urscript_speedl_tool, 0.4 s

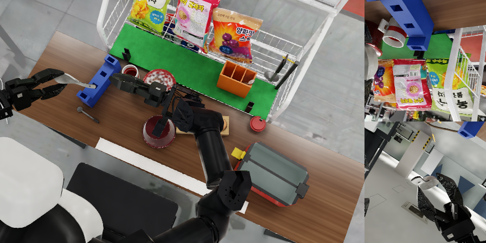R -208 1014 388, -93 -9 37, -14 -82 -56, 34. L -377 1040 394, 76 40 51, 18 -89 43, 42. Camera 1249, 0 97 24, 100 0 0

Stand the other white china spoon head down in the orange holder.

speedl(in_tool([0.009, 0.007, 0.033, -0.13, 0.01, -0.01]), a=5) # right
rq_move(161) # right
speedl(in_tool([0.001, 0.003, -0.001, -0.01, 0.00, -0.38]), a=5) # left
rq_move(173) # left
